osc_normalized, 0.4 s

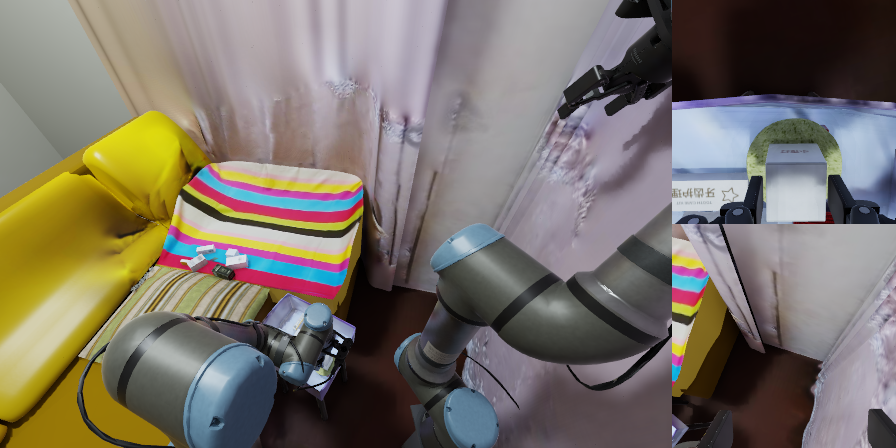R 365 -525 729, 48 -1 -87, -2 -100 0, 88. L 256 18 -31, 0 0 -100, -82 57 0, 47. Camera -111 -17 977, 70 -5 -71, -10 -99 -3

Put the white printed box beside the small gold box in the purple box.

[0.000, 0.000, 0.000, 0.000, 0.000, 0.000, -1.00, 0.190, 0.220, 0.344, 0.004, 0.005, 0.091, -0.08]
